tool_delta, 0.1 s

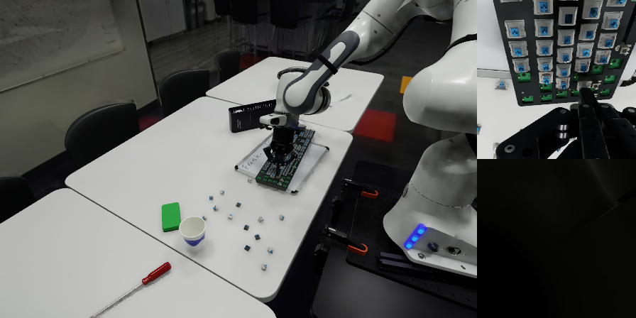R 131 629 747, -12 91 -39, 90 -7 -44, 2. Camera 689, -1 60 80, 100 2 0

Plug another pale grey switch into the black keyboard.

R506498504500502500498
